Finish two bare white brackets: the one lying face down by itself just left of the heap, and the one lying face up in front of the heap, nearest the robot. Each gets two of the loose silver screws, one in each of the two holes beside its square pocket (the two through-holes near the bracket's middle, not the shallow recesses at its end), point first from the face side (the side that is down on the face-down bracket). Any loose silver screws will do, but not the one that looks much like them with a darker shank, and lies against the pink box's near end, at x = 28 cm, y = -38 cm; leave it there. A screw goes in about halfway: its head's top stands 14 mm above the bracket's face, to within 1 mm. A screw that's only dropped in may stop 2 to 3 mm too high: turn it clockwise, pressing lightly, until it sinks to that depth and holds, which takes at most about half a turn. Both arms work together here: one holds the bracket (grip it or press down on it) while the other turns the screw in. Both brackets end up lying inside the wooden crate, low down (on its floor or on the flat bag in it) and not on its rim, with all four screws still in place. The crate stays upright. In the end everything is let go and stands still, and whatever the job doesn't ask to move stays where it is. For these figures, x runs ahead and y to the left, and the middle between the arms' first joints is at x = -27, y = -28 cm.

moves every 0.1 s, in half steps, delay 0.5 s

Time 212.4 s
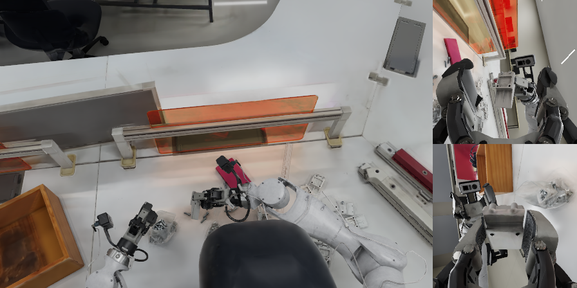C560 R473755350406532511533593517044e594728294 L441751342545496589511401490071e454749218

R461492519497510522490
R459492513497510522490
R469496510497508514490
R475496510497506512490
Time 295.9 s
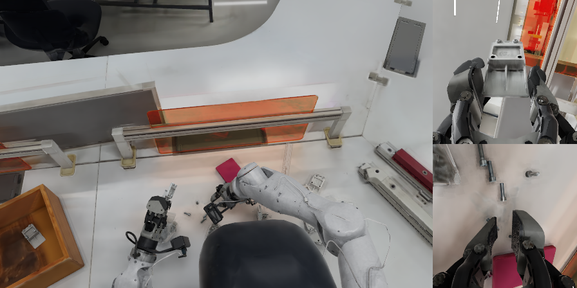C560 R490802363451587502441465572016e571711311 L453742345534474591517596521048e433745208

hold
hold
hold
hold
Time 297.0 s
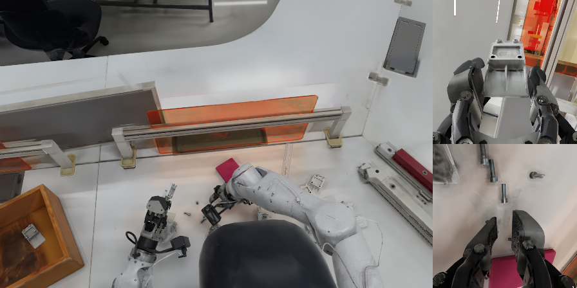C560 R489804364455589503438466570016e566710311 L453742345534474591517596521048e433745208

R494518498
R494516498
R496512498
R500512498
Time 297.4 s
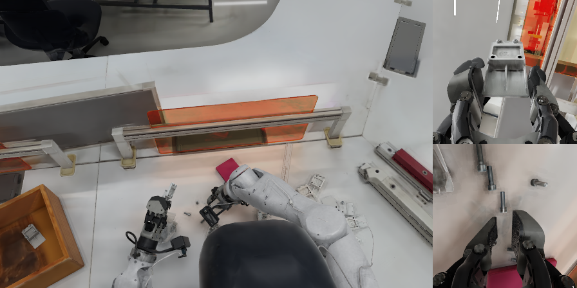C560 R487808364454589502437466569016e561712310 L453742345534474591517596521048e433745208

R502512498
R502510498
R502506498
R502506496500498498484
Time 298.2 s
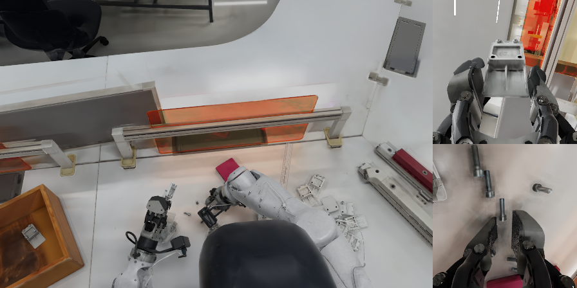C560 R485811364454589502437466569016e556715308 L453742345534474591517596521048e433745208

R502502498
R502502498
R504502498
R504502498
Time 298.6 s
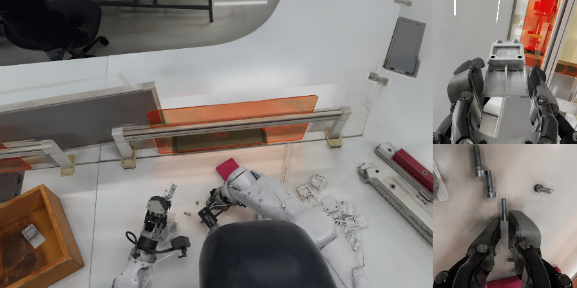C560 R485812364454589502436466569008e556715308 L453742345534474591517596521048e433745208

R504502498
R502502498
hold
hold
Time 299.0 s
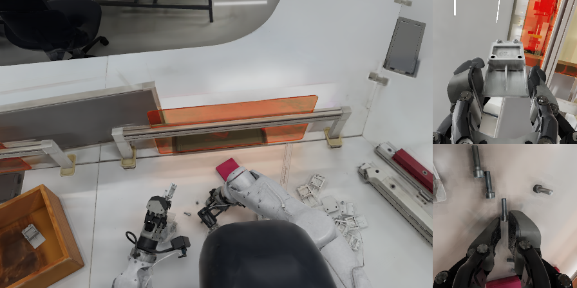C560 R485812364455589502436466569008e558714308 L453742345534474591517596521048e433745208

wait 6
R502460494498510506493
R501416490495518510493
R491382487497526518493
R481376481497530522493
R482378467494530524493
R484378467496530524493
R482382463497532522493
R481386461495532522493
R477392456495530522493
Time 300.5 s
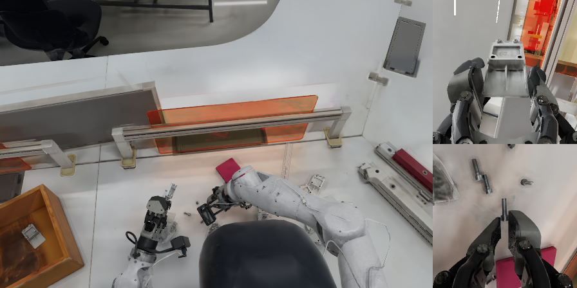C560 R486798361450587506450465579008e574711310 L453742345534474591517596521048e433745208

R477398458495530520493
R472410462495530520493
R468416466497532522493e503524488
R466432474495532520493e489532491
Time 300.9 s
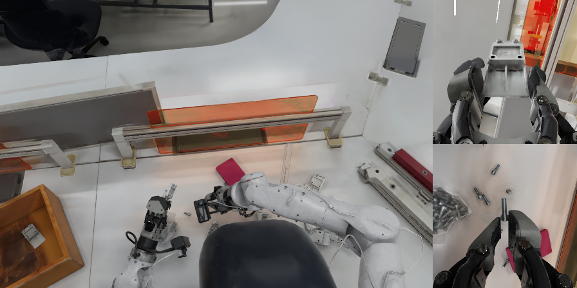C560 R484775353441579516475463590008e590709308 L453742345534474591517596521048e433745208

R459442477493530522493
R465462490495522518493
R474482496497514510493
R482490503500512506493
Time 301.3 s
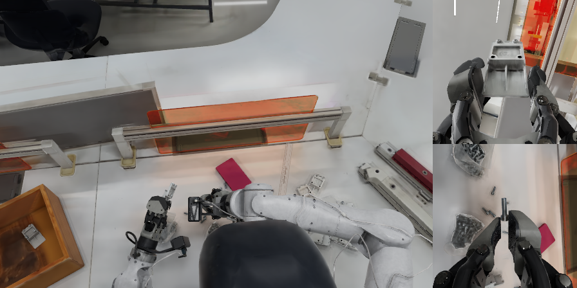C560 R480757346436572528502466594008e595709306 L453742345534474591517596521048e433745208

R482488503499510508493
R482490503497510508493
R482490505497510508493
R486490505500508506493
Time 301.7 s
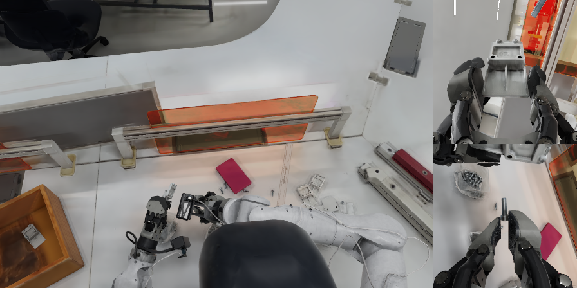C560 R474749342434565537524471593008e592714305 L453742345534474591517596521048e433745208

R494492504
R496494504
R498494504
R498494504
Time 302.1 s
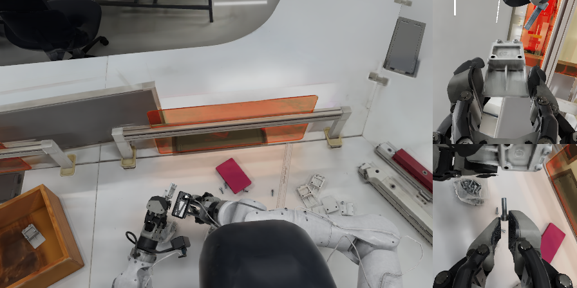C560 R471748342434563541531473591008e589716305 L453742345534474591517596521048e433745208

R498494504
R498494502
R498496502
hold
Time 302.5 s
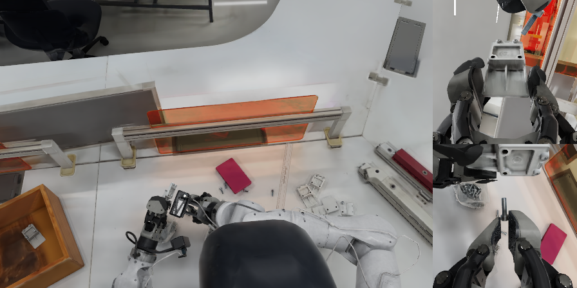C560 R470748343435562543534474590008e588716305 L453742345534474591517596521048e433745208

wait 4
R490500505498498498493
R479500511
R483500509
R488502505
R488502505498500498493
R486502505
R488502505
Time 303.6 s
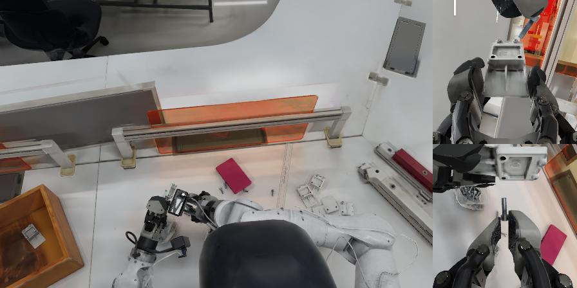C560 R468747344435563542534474590008e587716306 L453742345534474591517596521048e433745208

R490502503
R492502501
R494502500
R496502500
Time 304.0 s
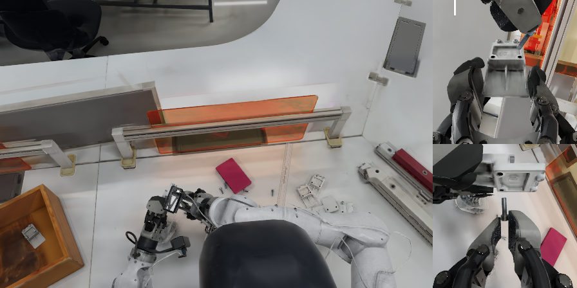C560 R465747345435563542534474591008e583716307 L453742345534474591517596521048e433745208

R496502498
R498504498
R496504496
R496504496
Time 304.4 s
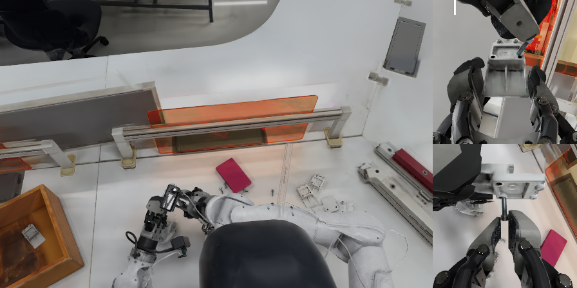C560 R464747346435564542534475591008e581716307 L453742345533474591517596521048e433745208

R496504496
R496504496
R496504496
R496504496
R496504496
R496504496
R498504496
R498504496
R498502496
R498502496
R498504496
R498502496
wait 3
R500496498495504484493
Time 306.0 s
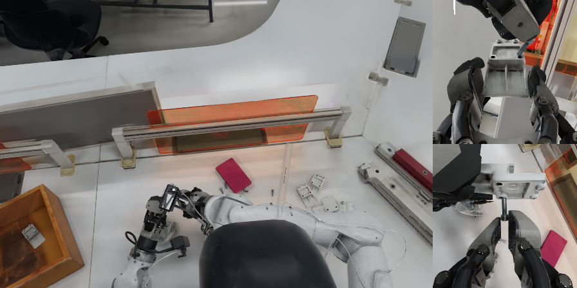C560 R463748346435564542534474591008e580716307 L453742345533475591516596521048e433745208

R500492498490508471493
R496488502488508467493 L496498500
R496488504488508467493 L496498500
R492488505490510467493
R492490505490510467493
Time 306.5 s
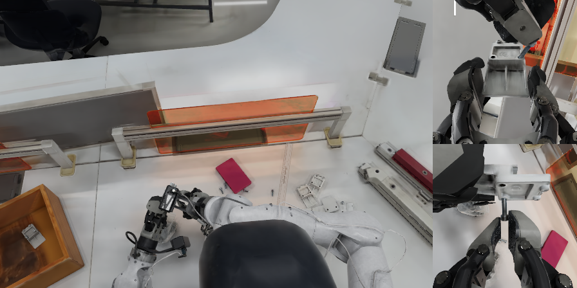C560 R463748346437565542534475591008e579715308 L453742345534475591517596521048e433745208

R494494504493506480493e455454509
R498496504498502494493e488472505
hold
hold
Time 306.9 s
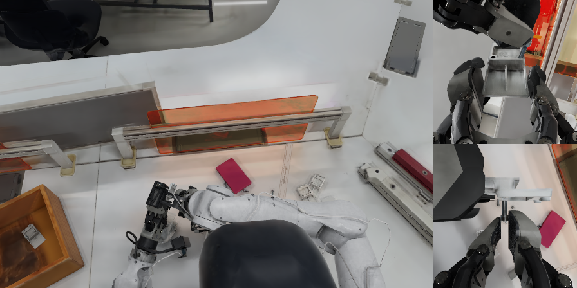C560 R463746345457582538533475591008e567707312 L453742345534475591517596521048e433745208

hold
hold
hold
R500500502
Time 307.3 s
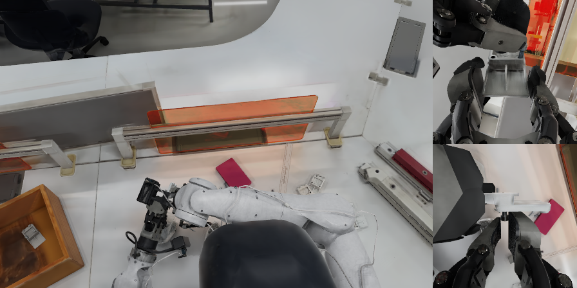C560 R462745346468587536533475591008e559700314 L453742345534474591517596521048e433745208

R500500502500500500514
R500500502500500500512e504484504
R500500502500500500509e504484504
R502500504
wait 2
R500502500509494511500
R498500500519486523500
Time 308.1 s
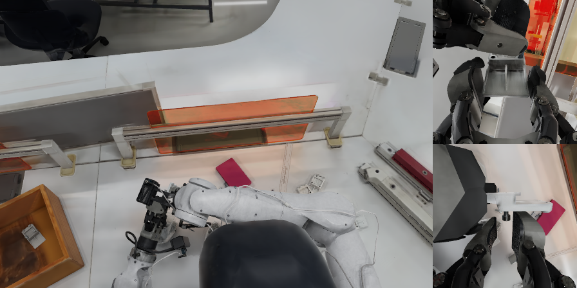C560 R462745345467587536533475591018e559699314 L453742345533474591517596521048e433745208

R500504496522484528500
R500506494520484525500
R501508492520482525500
R500508494520482525500
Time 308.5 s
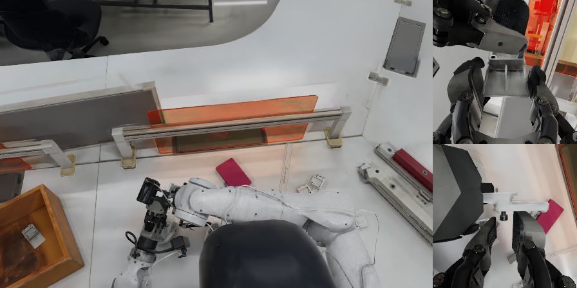C560 R462745346466586538533474591018e560699314 L453742345533474591517596521048e433745208

R503510492518484525500
R503510492518484525500
R503510492520484525500
R502512494521484523500
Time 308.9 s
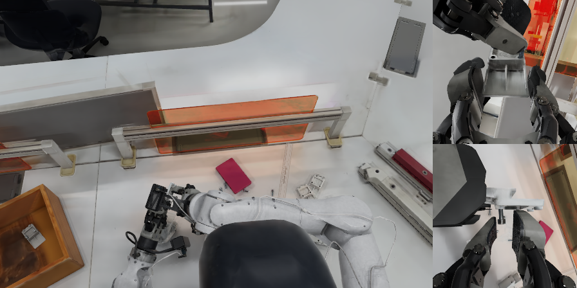C560 R461744347446571546529465589018e572704313 L453742345534474591517596521048e433745208

R503512492521484523500
R502510494520484525500
R504512496518486525500
R504514498519486523500
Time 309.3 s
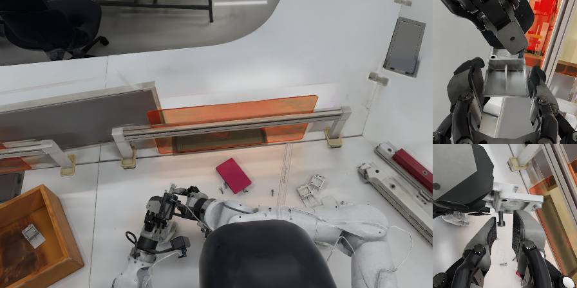C560 R460744347428550548527456586018e583711309 L453742345534474591517596521048e433745208

R502512500519486523500
R502512500520486525500
R504510500520486525500
R502512500520484525500
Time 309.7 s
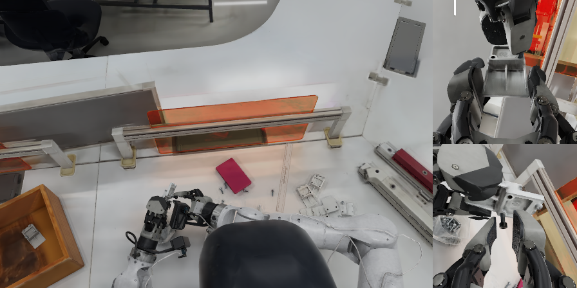C560 R460744347415527545526447581018e590716305 L453742345534474591517596521048e433745208

R500508500511492515482
R500510502500500502482
R496500496500498500491
R496500496500498500493
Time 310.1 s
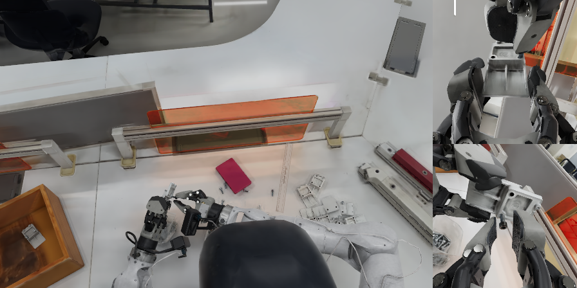C560 R460744347407503538529440575018e592721301 L453742345534474591517596521048e433745208

R496500496500498500493
R496500496500500500493
R496498496497502492493
R498498496493504484492
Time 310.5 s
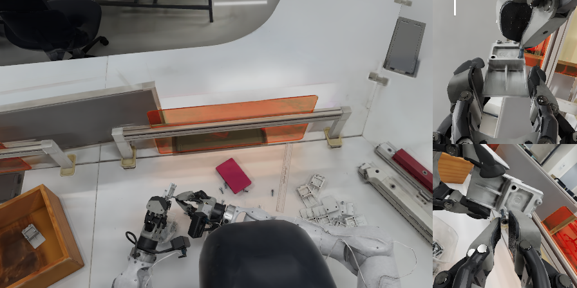C560 R460745347406493533530437572008e590724300 L453742345534474591517596521048e433745208

R500494496491504479493
R500494496491504479492
R500496496497502488493e506494500
R500498496e502504496
hold
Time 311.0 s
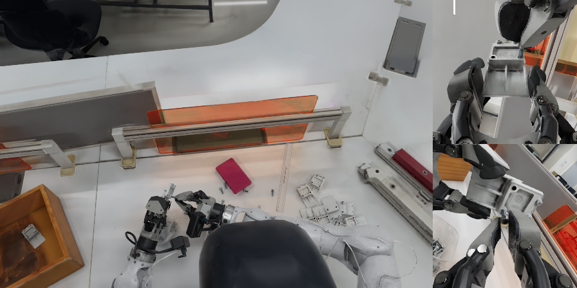C560 R460745347406497535529437572008e590723301 L453742345533475591516596521048e433745208

hold
hold
hold
R496502498
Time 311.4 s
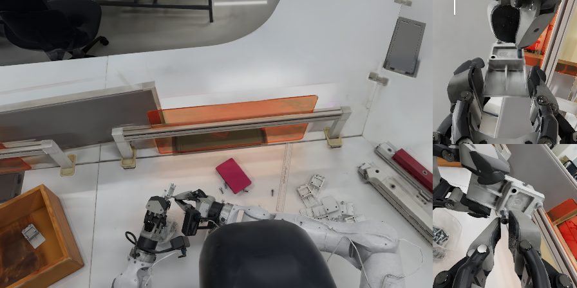C560 R460745347408509537524437574008e592719302 L453742345533475591516596521048e433745208

R492504499
R492504497461502515492 L502500500500502500490
R494504498424504531493 L504500500500504502490
R496502496411506536493 L506498500502506502490e474496506
R496500496412508534493 L506498500502508502490e471494508
R496500496414508534493 L506498498502508502490
R496498496411508536493e487554455 L506498498502506500490
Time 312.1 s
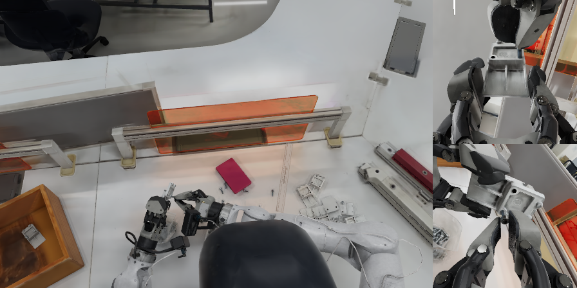C560 R459745347407509537525442577008e592721301 L452742345533475591517596521048e432745208

R496500496411508536493e481556451 L506500500500506502490
R496500496409510536493 L506500500500506502490
R496498498411508536493 L506500498502506502490
R496496496411508536493 L506500498502508502490
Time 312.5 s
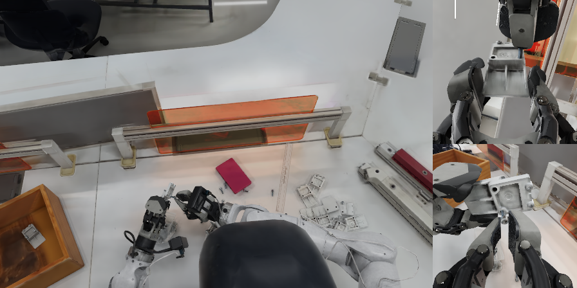C560 R459745347407509536537506593008e591728296 L452742345536474590516596521048e429745209

R496498498411508536493 L508502499500508502490e482496507
R496496498411508536493e461544447 L508502499500506502490
R498498500492500503493e483518479 L508504499
R498500500572494473493 L508504499
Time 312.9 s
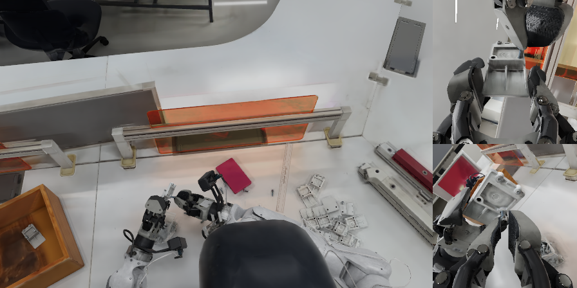C560 R459745346407508536532569565008e588738287 L452742345539474588516596521048e427744210

R498500500541496483493 L508504499500506500490
R496498500482500507493 L508502499500508500490
R496498500461502515493 L508502497500508502490
R496498500461504515493 L508502497500506502490
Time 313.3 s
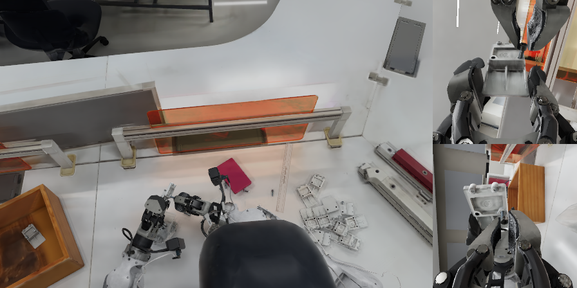C560 R459745345407508536516597518008e584744280 L452741345542474587516596521048e425744211

R496498500461504515493 L508504497500506502490
R496498500461504517493 L508502497502508502490
R496496500436506526493e459528457 L508502499502506502490
R496496502412508534493e442536440 L508504499
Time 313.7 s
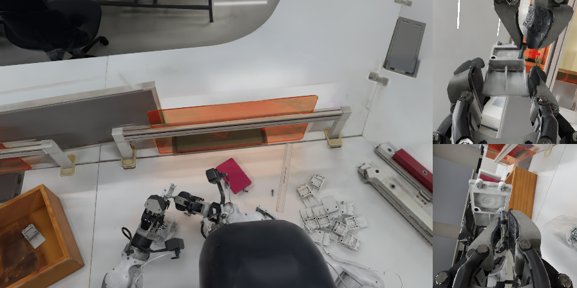C560 R459745345407508536520593530008e584744281 L452741345544474586516596521048e424744212

R498494502403510540493 L508502497
R498496502403510540493 L508504497
R500498502403510540493 L508504497
R500498504401512540493 L508504497
